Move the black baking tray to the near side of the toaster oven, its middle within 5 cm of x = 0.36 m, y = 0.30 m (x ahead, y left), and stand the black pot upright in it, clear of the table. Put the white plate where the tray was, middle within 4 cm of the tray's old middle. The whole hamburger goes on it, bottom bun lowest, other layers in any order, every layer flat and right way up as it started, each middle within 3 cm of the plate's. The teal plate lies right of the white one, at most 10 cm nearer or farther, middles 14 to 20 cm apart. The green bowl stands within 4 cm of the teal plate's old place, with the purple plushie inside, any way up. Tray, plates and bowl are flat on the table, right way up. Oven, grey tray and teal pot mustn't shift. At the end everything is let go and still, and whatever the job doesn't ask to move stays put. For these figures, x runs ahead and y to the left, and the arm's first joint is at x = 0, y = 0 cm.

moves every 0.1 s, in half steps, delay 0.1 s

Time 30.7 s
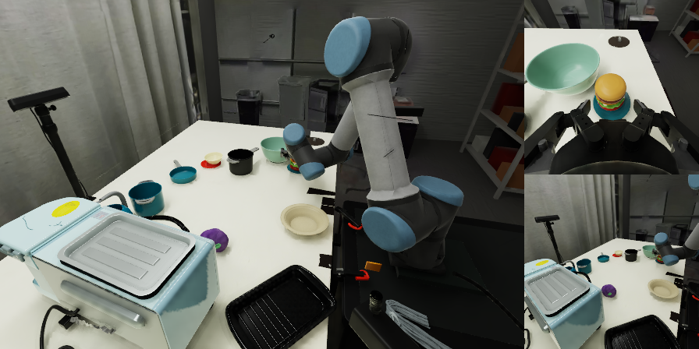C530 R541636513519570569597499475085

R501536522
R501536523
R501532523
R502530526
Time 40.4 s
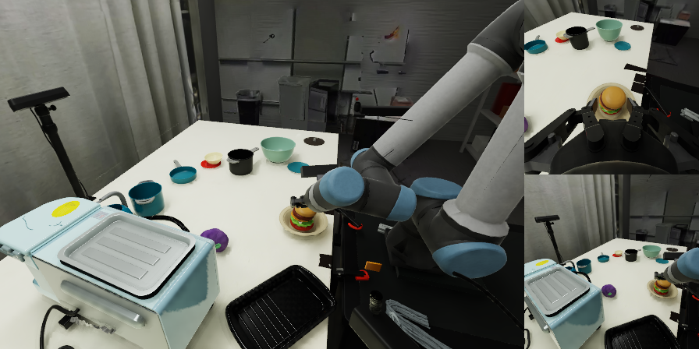C530 R535620415494570572600499510052

R500484500499500502469
R500492500499500502469
R498494499499500502478
R498498499500500500492
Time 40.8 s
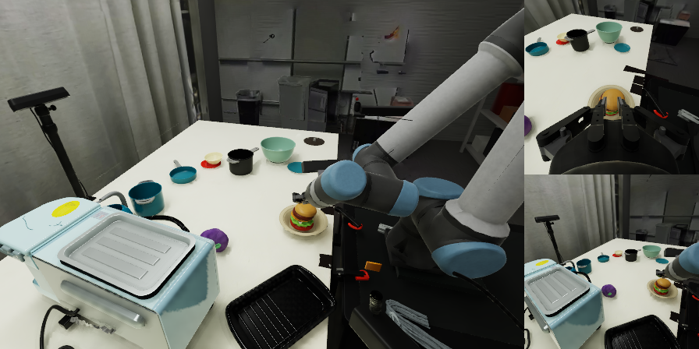C530 R535617415493570571600500510016

hold
hold
hold
hold
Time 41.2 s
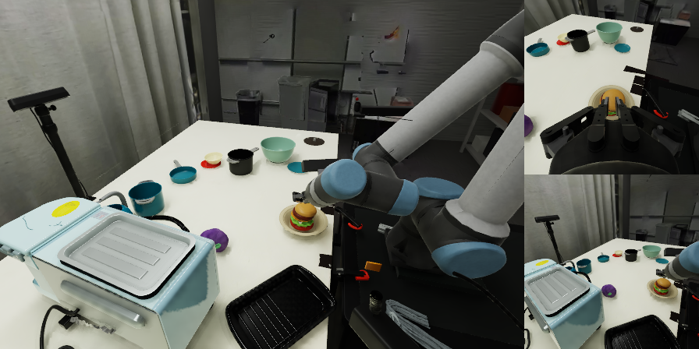C530 R535617415493570571600500510014

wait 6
R496500507
R484504528498504499500
R465510560492510497500
R447518602489518496500
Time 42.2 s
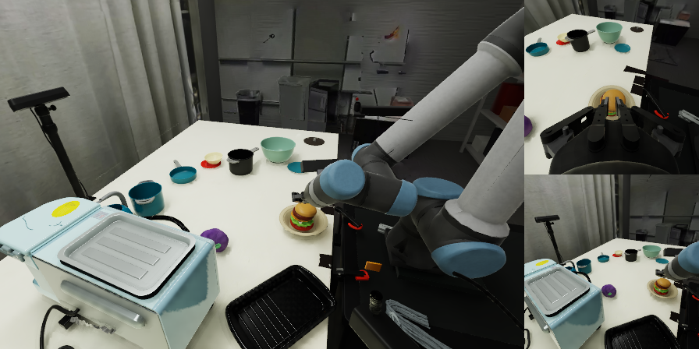C530 R534617416494570571600499509014

R432530652484524497500
R427540703480528496500
R435552755480530497500
R454544710484524499500
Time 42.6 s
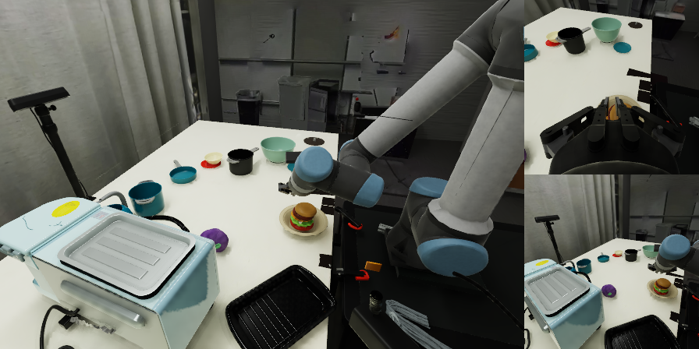C530 R526621435503575567600498499014

R475552743483524501500
R502562771484524503500
R510550721489520502500
R534560750491520503500
